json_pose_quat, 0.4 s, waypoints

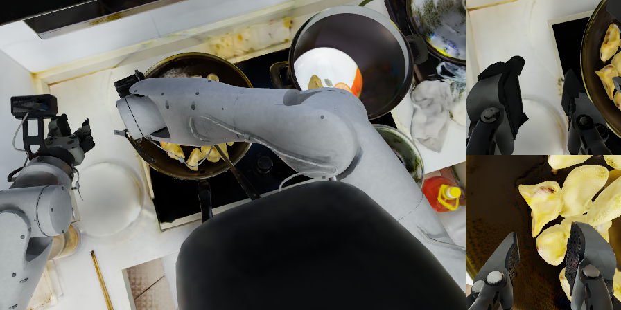R 453 125 152, 16 11 -98, 17 -98 -8, 40. L 465 268 293, 73 -16 -67, -21 -98 0, 29. Camera 185 17 995, 18 -5 -98, -30 -96 0
{"right": {"position": [0.453, 0.125, 0.152], "rotation": [0.046, -0.992, -0.083, -0.086], "gripper": 0.040}, "left": {"position": [0.465, 0.268, 0.293], "rotation": [0.043, 0.908, -0.098, 0.405], "gripper": 0.029}}

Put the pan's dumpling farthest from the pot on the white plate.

{"right": {"position": [0.458, 0.130, 0.104], "rotation": [0.043, -0.992, -0.086, -0.087], "gripper": 0.039}, "left": {"position": [0.464, 0.268, 0.294], "gripper": 0.030}}
